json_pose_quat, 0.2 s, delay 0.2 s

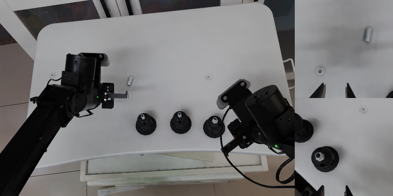R 270 -82 105, 45 35 -82, 62 -79 0, 23. L 353 252 80, 47 -1 -88, -4 -100 -1, 26. Camera 0 11 849, 40 14 -90, 5 -99 -13
{"right": {"position": [0.270, -0.082, 0.105], "rotation": [0.097, -0.902, -0.313, -0.281], "gripper": 0.023}, "left": {"position": [0.353, 0.252, 0.080], "rotation": [0.002, 0.970, -0.020, 0.240], "gripper": 0.026}}

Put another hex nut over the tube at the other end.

{"right": {"position": [0.254, -0.133, 0.113], "rotation": [0.085, -0.913, -0.276, -0.287], "gripper": 0.060}, "left": {"position": [0.352, 0.272, 0.067], "rotation": [-0.006, 0.969, 0.012, 0.245]}}
